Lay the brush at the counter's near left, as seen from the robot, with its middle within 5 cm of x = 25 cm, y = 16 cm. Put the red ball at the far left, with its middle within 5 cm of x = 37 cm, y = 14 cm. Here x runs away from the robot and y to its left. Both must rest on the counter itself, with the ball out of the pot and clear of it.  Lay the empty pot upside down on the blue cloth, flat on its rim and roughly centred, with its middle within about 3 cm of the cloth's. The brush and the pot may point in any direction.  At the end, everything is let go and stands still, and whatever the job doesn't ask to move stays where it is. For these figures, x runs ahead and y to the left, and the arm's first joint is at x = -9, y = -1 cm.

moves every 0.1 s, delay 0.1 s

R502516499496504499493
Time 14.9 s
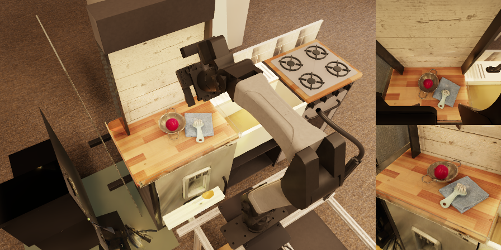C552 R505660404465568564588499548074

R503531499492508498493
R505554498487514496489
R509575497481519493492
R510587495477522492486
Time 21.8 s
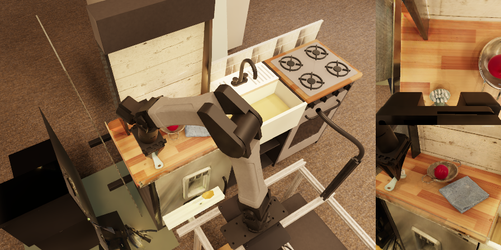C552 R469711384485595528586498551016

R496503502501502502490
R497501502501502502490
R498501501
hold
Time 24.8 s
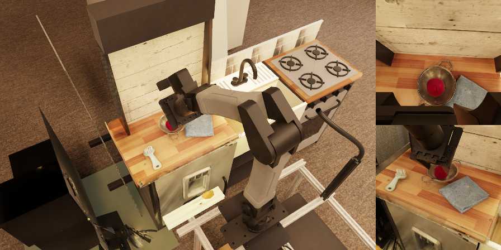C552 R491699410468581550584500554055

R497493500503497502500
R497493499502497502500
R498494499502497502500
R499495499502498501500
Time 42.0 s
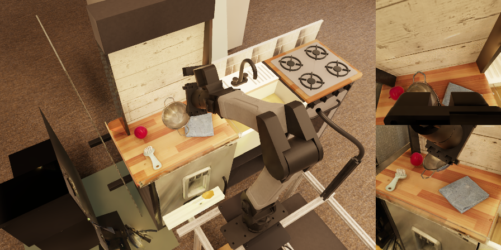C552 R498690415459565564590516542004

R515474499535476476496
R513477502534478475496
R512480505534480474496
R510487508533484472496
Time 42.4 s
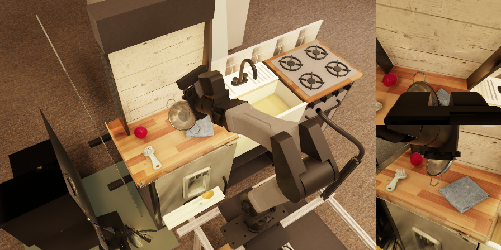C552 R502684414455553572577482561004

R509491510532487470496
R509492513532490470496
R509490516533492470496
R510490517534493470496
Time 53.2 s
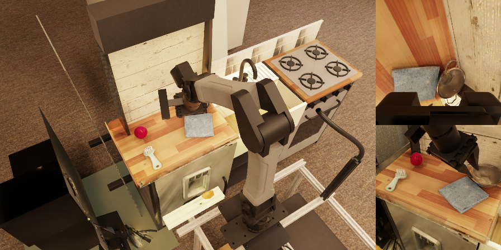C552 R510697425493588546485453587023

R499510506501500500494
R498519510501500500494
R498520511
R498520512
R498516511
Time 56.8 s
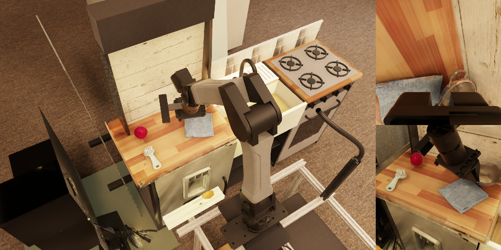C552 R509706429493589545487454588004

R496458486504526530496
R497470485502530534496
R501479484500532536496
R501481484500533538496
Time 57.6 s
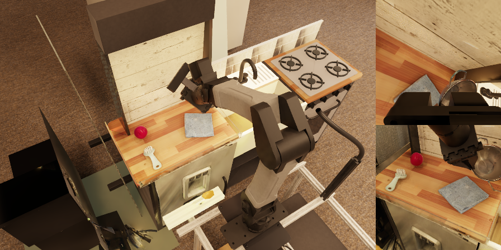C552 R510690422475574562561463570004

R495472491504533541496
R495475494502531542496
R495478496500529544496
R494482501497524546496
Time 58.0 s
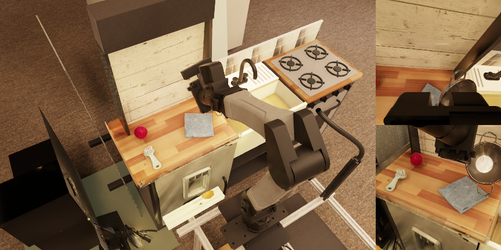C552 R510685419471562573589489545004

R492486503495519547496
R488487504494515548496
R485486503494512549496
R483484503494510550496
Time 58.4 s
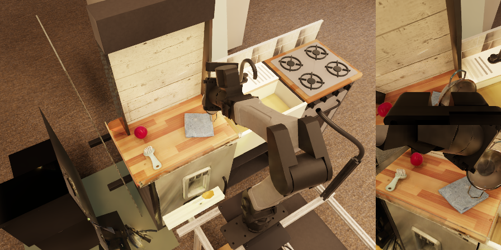C552 R511685421465553577593529522004

R483483504495510550496
R483484505494509550496
R483485505494509549496
R485484506494509549496
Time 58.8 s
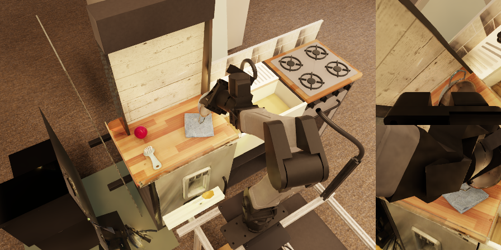C552 R509685422455541580573568506004

R486481506495510550496
R489478507497510548496
R491475507498509546496
R493474507500508538496
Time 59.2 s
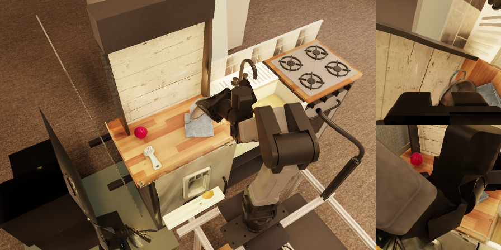C552 R506688423451529582538592491004

R495474507502507532496
R497483505503505523496
R498495503503503515496
R499498501503502509496
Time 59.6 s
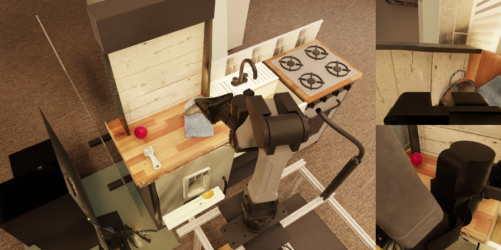C552 R505687425451517585512599487004

R499494500503501506496
R499488501504501505496
R499487501503501504496
R499492500501501503496
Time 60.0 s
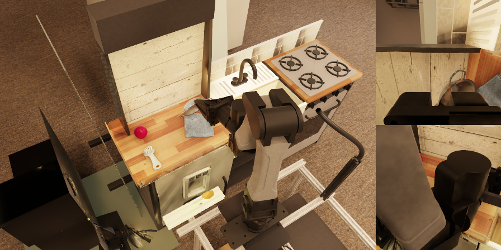C552 R505688425451513586508599489004

R499495500
R499495500
R499496499
R499496499
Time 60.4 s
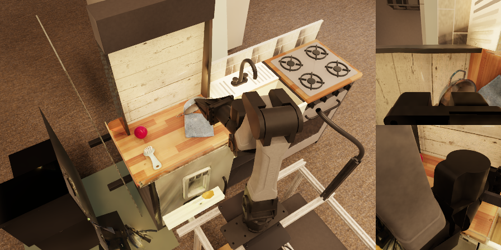C552 R505687425451512586506599489004

R499496499
R500496500
R500497500
hold
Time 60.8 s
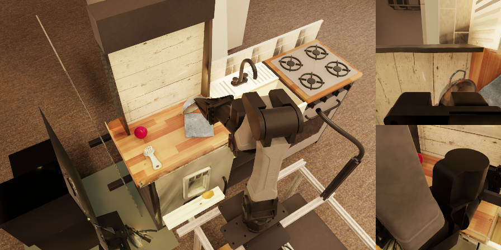C552 R504686425451512587505599489004

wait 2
R500506500
R500511500
R500514500
R500518500
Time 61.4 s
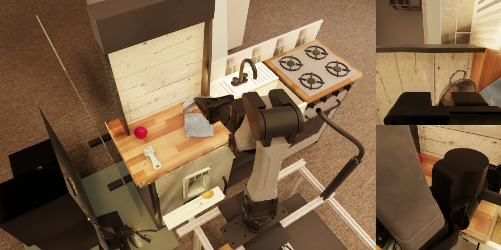C552 R504686425451511587505599491004

R501516497499500500508
R503512495
R504509494
R504508494
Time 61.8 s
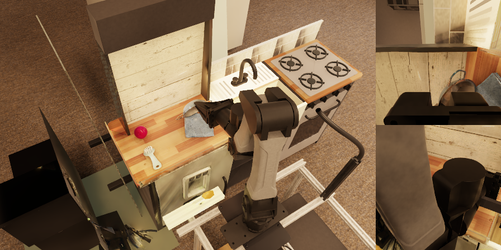C552 R505690424451512587505599489004

R503507496
R504508496
R505509496
R505509496
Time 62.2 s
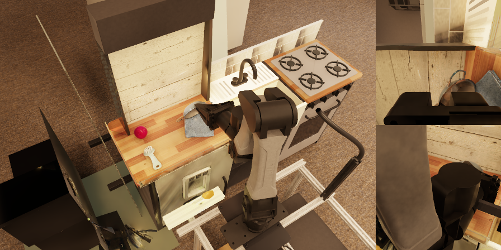C552 R505690423451511587505599491004

R503508497
R502508498
R501508499
R501508499
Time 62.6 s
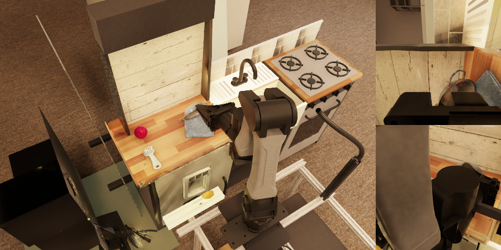C552 R506691422452510587505600491004

R501508499
R501507499
R501507499
R501507500
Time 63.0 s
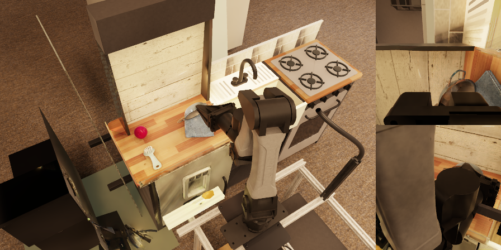C552 R506691422451509587504600492004

R501506500
R500506500
R500506500
R500506500
R500506500
R500505500
R500505500
R500505500
R500505500
R500504499
R500504499
R500504499
R500504499
R500504500
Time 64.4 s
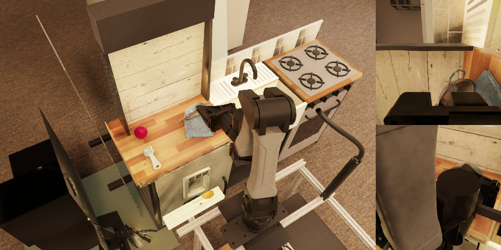C552 R506691422451510587504600491004

R500503500
R500503500
R500503500
R500503500
R500503500
R500503500
R500503500
R500502500
R500502499
R500502499
R500502499
R500503499499500499514
R500504498498500499505
R502504496498500498500
R503502494499500498494
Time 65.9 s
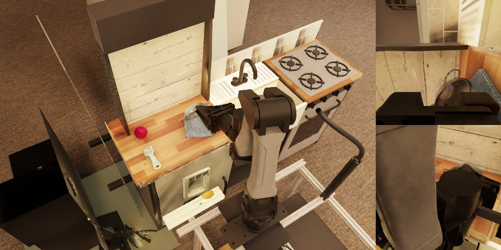C552 R506692422451512586504599489011

R506510490494500496511
R508509488494500495500
R509508487491500493510
R508504489490500491507
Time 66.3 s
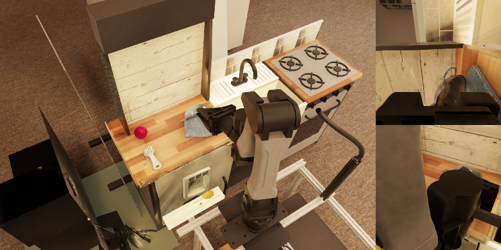C552 R508697418451524584508597477019

R507494492493500492514
R506481498498500493507
R506485501498500493512
R506489504497501492506
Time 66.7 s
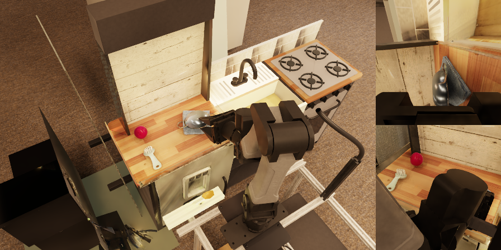C552 R509702412453543577516590460035

R505489508497501492511
R504488512498501492506
R502487515501500493509
R501487517502500493500
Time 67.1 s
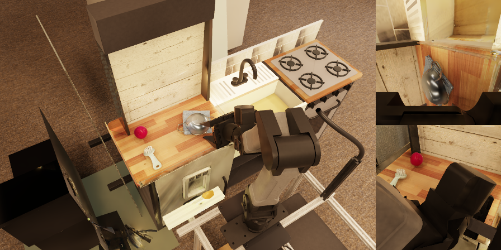C552 R511707408457560567524580444048

R505483510507500496500
R510482501509501497500
R513477494512500497500
R515476489512499496500
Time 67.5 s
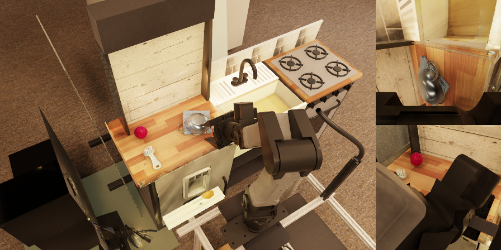C552 R512707406459565564529576441051

R514471488512494492509
R510462492513489488509
R506452499516486486509
R506452500515485485506
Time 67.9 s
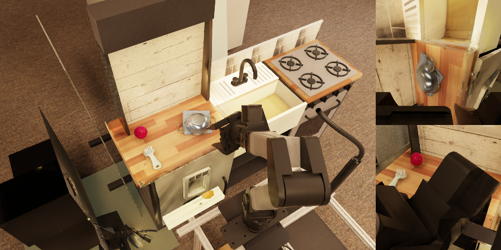C552 R517702398462569562541573445061

R504460507515489490500
R502469513515494494500
R500476516514497498500
R499475521516498500500
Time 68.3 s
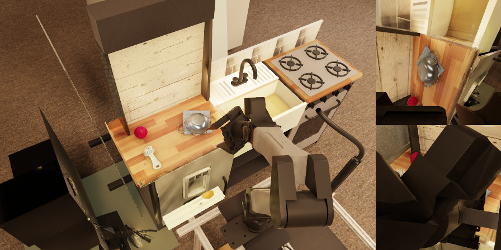C552 R518698394462572558551568448065

R499472525518499501500
R498470528519499501500
R498470528519500501500
R498471527518500501500
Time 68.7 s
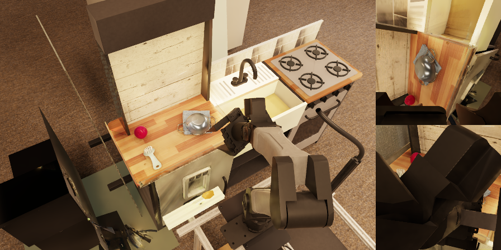C552 R519698393462573557553568448065

R498475525516500501500
R499481520512500501500
R499487515509500501500
R499491510506500501500
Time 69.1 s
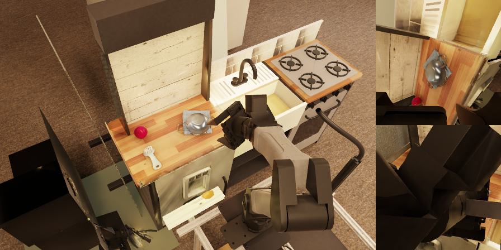C552 R518693398462566564552573456065

R499495507504500501500
R500497504
hold
hold
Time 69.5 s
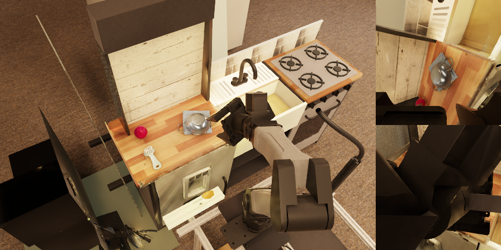C552 R518692400461563567552575460065

R501502499
R500502499
R500502499
R500502499
R500502499
hold
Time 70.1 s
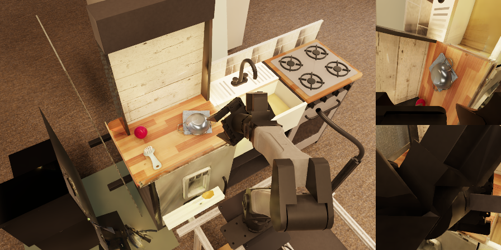C552 R518692400461563567552575459065

hold
hold
hold
hold
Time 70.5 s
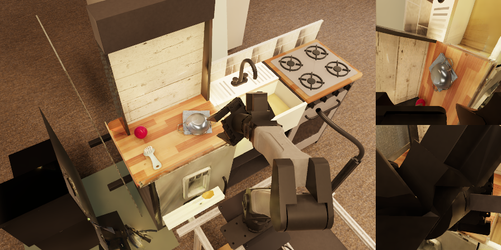C552 R518692400461563567552575459065

hold
hold
hold
hold
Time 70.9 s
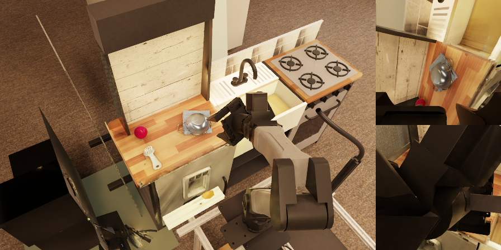C552 R518692400461563567552575459065

hold
hold
hold
hold
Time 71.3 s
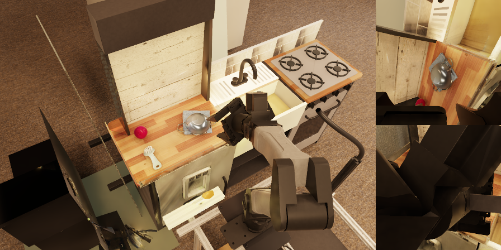C552 R518692400461563567552575459065

done
